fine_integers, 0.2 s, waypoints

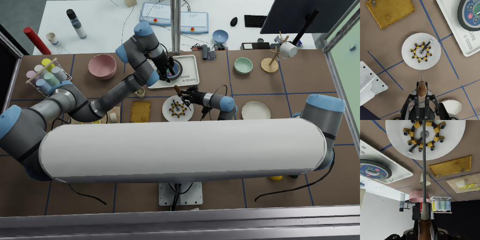R 468 -20 276, 46 77 -43, -86 51 -2, 24. L 502 38 404, -22 -36 -91, 86 -51 -1, 52. Camera -165 23 1438, 37 -2 -93, -4 -100 1
46771,-2017,27604,-10464,17959,6286,2406,50229,3755,40356,24985,14300,-5554,5216

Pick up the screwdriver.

46775,-1792,27783,-10206,18000,6490,2,50238,3752,40368,24978,14281,-5548,5225
